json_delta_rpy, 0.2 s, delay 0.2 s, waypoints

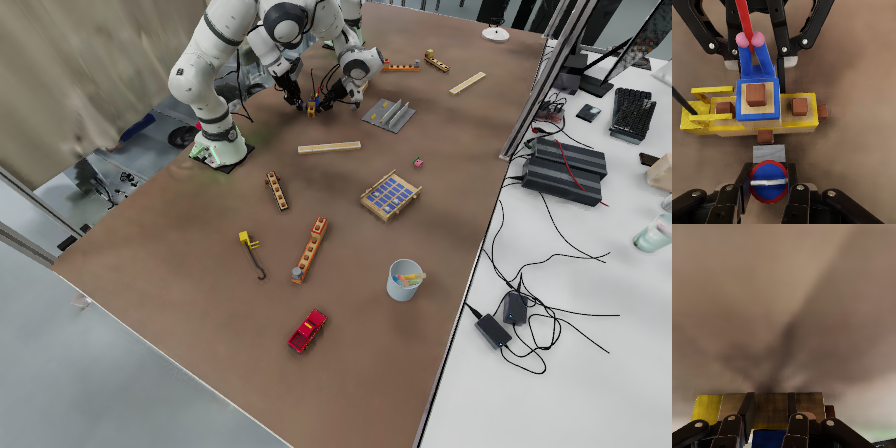R 172 -97 21, -66 -26 -71, 37 -93 0, 31. L 88 -133 30, 41 14 -90, 33 -95 0, 32. Camera 850 -1135 850, -29 50 -82, 87 49 -1

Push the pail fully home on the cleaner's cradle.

{"right": {"position": {"x": -0.2, "y": -0.2, "z": 0.0}, "rotation": {"roll": 0.0, "pitch": -0.2, "yaw": -0.5}, "grip": 0.37}, "left": {"position": {"x": 0.6, "y": 3.2, "z": -2.9}, "rotation": {"roll": 0.4, "pitch": -0.2, "yaw": 0.0}, "grip": 0.00}}
